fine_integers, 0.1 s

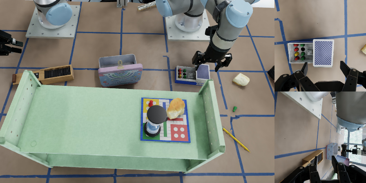R 305 -420 136, -17 85 -50, -10 49 87, 40. L 373 378 93, 0 0 -100, 8 100 0, 85. Camera 889 38 807, -49 5 -87, 1 100 5
30500,-41998,13600,2607,-26256,-15136,3984,37276,37799,9255,-1266,-31379,-18,8463

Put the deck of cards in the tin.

30490,-42010,13592,2600,-26242,-15138,3977,37286,38204,9028,-987,-31388,-17,8448
